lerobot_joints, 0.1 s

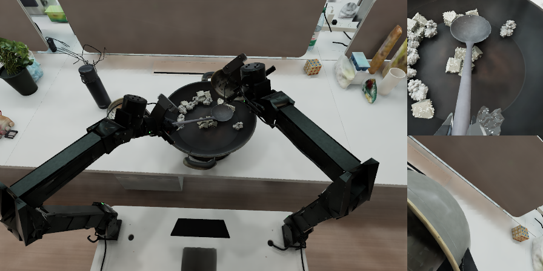R joints 31 85 79 -18 28 -27, 432 -143 305, 93 1 -38, 24 -78 57, 5. L joints -30 67 57 -26 16 11, 293 89 215, 52 -62 -59, -75 -66 3, 15. Camera -178 -34 855, 56 4 -83, 4 -100 -2
{"right_j1.pos": 31.0, "right_j2.pos": 84.8, "right_j3.pos": 79.2, "right_j4.pos": -17.6, "right_j5.pos": 28.2, "right_j6.pos": -27.3, "right_grip.pos": 6, "left_j1.pos": -29.5, "left_j2.pos": 67.3, "left_j3.pos": 56.9, "left_j4.pos": -26.4, "left_j5.pos": 15.7, "left_j6.pos": 11.3, "left_grip.pos": 17}

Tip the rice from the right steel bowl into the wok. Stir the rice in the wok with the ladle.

{"right_j1.pos": 31.0, "right_j2.pos": 84.8, "right_j3.pos": 79.2, "right_j4.pos": -17.6, "right_j5.pos": 28.2, "right_j6.pos": -27.3, "right_grip.pos": 0, "left_j1.pos": -25.5, "left_j2.pos": 67.1, "left_j3.pos": 59.6, "left_j4.pos": -30.9, "left_j5.pos": 14.2, "left_j6.pos": 11.6, "left_grip.pos": 0}
